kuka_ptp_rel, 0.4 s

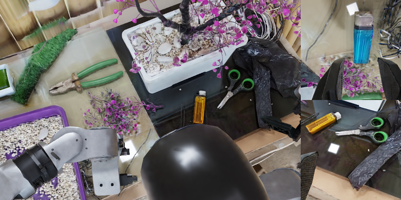R joints 25 -39 -71 -46 32 68 70, 165 -274 105, 75 34 -57, 39 -92 -3, 82. L joints -98 66 -84 -29 18 -31 -70, 226 80 50, 24 -8 -97, 30 95 0, 35. Camera -8 82 761, 39 -16 -90, -39 -92 0

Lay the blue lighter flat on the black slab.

L: PTP_REL {A1 0.05, A2 -0.07, A3 -0.17, A4 -0.10, A5 0.20, A6 0.22, A7 0.11}
L: GRIP(34.3)
